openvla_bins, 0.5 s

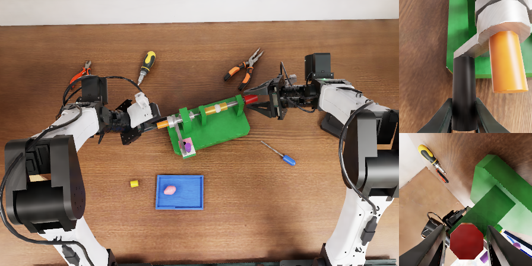R 137 -92 891, -89 1 46, 22 88 41, 38. L -130 -24 907, 66 3 75, 30 90 -30, 18. Camera 883, -1 -36 -93

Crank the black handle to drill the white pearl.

128 128 128 128 128 128 103 140 155 114 126 129 126 8
